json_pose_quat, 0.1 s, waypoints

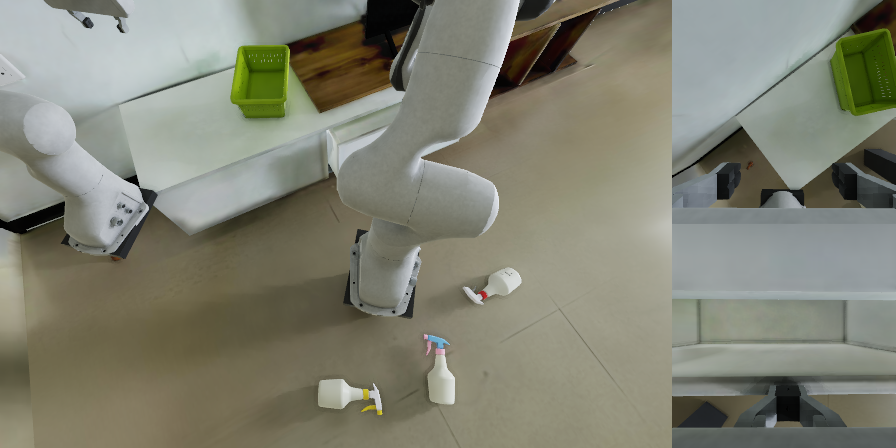R 550 -448 424, 0 -3 -100, 62 -79 2, 0. L 330 378 751, 1 0 -100, 1 -100 0, 78. Camera -269 -311 1217, 40 9 -91, 20 -98 0
{"right": {"position": [0.550, -0.448, 0.424], "rotation": [0.013, 0.946, 0.325, -0.004], "gripper": 0.000}, "left": {"position": [0.330, 0.378, 0.751], "rotation": [0.001, -1.000, -0.004, -0.003], "gripper": 0.078}}

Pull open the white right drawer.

{"right": {"position": [0.476, -0.496, 0.405], "rotation": [0.008, 0.945, 0.325, -0.023]}}
